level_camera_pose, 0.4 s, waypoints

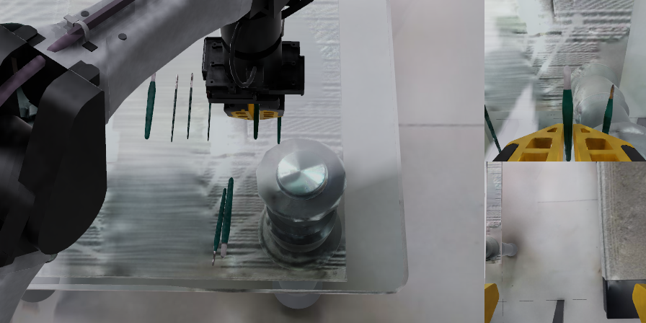R 368 391 272, 2 87 49, 100 1 -6, 94. L -23 684 406, -1 100 -1, 100 0 -4, 5. Camera 696, -5 89 45, 100 6 0
R592598318502587549600501494094 L494671351499600499600500496005

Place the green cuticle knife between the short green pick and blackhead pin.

L494662351499600499600501496021
